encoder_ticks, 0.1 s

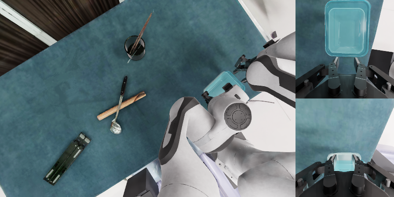R joints -12 -10 -24 -160 4 143 -5, 287 -433 99, -5 17 -98, -98 -18 1, 40. L joints -26 21 -35 -130 20 155 -42, 253 -265 97, 3 -17 -99, -98 -18 0, 40. Camera 384 -35 900, 4 -2 -100, -54 -84 0
1908,1933,1770,223,2095,3678,1993,40,1750,2283,1648,567,2275,3816,1572,40

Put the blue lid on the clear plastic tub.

1923,1984,1764,221,2146,3725,1947,40,1709,2338,1689,606,2315,3836,1547,40
